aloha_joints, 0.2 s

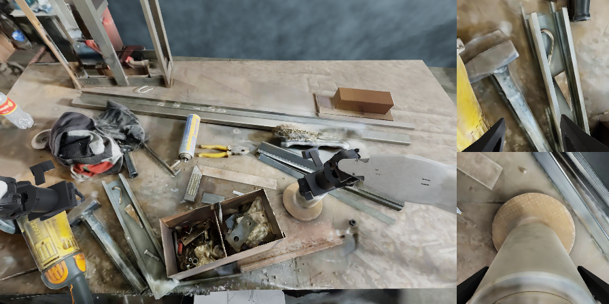R joints -61 -61 97 114 -117 -39 -49, 445 -210 128, 16 6 -99, 34 -94 -1, 77. L joints -50 67 27 -115 119 44 -43, 375 503 186, 27 -6 -96, 35 -92 16, 50. Torso joints -46. Base. Head 0 58. Camera 160 61 807, 53 0 -85, 0 -100 0
[-0.868, 1.169, 0.473, -2.008, 2.070, 0.764, -0.757, 0.55, -1.070, -1.064, 1.698, 1.985, -2.038, -0.686, -0.859, 0.86, -0.046, 0.000, 0.000, 0.000, 0.000, 1.017]

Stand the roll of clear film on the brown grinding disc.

[-0.868, 1.169, 0.473, -2.008, 2.070, 0.764, -0.757, 0.56, -1.050, -1.064, 1.681, 1.974, -2.022, -0.685, -0.852, 0.41, -0.046, 0.000, 0.000, -0.001, 0.000, 1.019]
